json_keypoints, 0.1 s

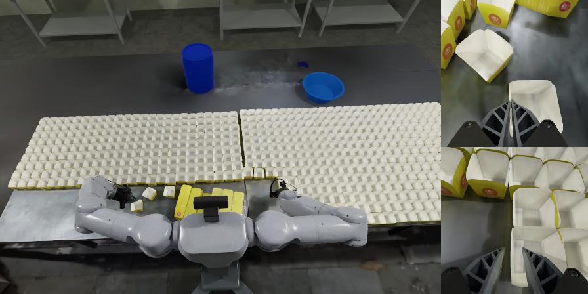R 323 -373 39, 56 -10 -82, -1 -99 12, 20. L 295 460 41, 0 -54 -84, -98 -17 11, 1. Camera -189 -34 1304, 55 0 -84, -4 -100 -2
{"right": {"points": [255.0, -361.1, 137.9, 322.7, -353.2, 37.2, 322.4, -393.0, 41.8]}, "left": {"points": [295.1, 524.4, 141.7, 284.7, 457.8, 41.9, 305.2, 461.3, 39.6]}}

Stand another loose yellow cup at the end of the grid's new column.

{"right": {"points": [255.0, -362.1, 137.5, 321.9, -353.4, 36.0, 321.6, -395.1, 41.0]}, "left": {"points": [296.5, 523.4, 141.3, 285.7, 456.9, 41.4, 305.3, 460.3, 39.1]}}
